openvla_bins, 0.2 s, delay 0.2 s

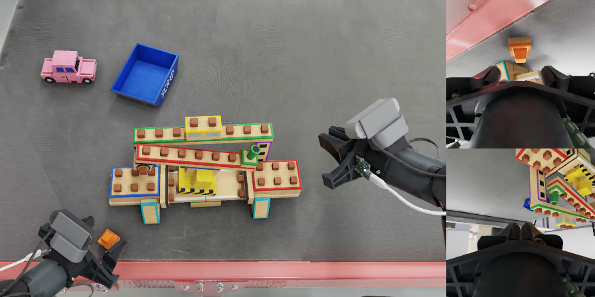R 178 -17 691, -53 -33 78, -79 52 -31, 0. L -227 165 798, 37 -29 88, -83 -54 17, 57. Camera 840, 3 -46 -88

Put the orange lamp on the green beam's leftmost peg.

128 128 128 128 128 128 0 128 128 128 129 128 128 165
